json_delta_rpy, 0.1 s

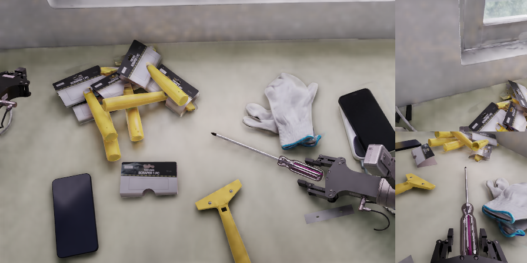R 372 -216 14, 43 82 -38, 89 -46 1, 42. L 569 339 141, 80 -19 -57, -24 -97 -1, 0. Camera 115 30 837, 41 -3 -91, -7 -100 0

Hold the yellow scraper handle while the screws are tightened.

{"right": {"position": {"x": -0.3, "y": 0.7, "z": 4.3}, "grip": 0.61}}
